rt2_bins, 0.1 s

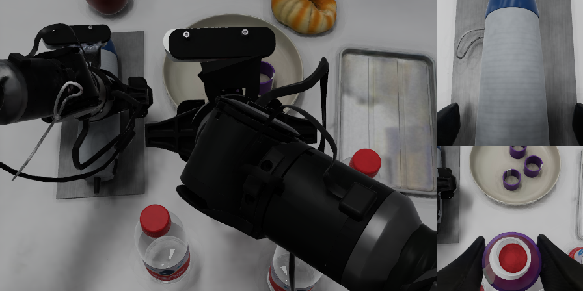R 290 -2 224, 58 11 -81, 18 -98 0, 40. L 400 193 35, 44 12 -89, 22 -97 -2, 88. Camera 30 -34 688, 45 7 -89, 16 -99 0

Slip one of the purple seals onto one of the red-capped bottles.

0 128 128 128 128 128 128 165 128 128 128 128 128 128 31
